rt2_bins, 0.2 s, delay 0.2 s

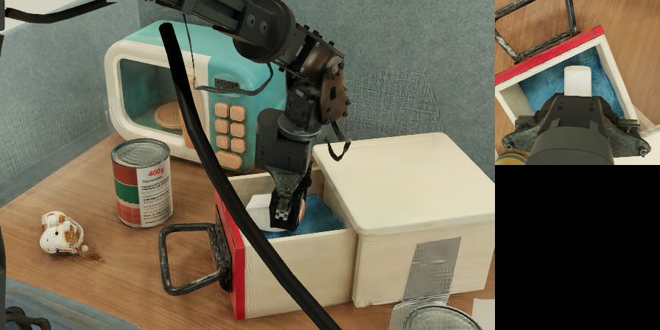R 309 -49 75, 1 9 -100, 96 29 3, 27. Camera -130 -258 418, 74 43 -52, 50 -86 0

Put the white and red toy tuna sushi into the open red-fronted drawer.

0 128 128 128 128 128 128 255
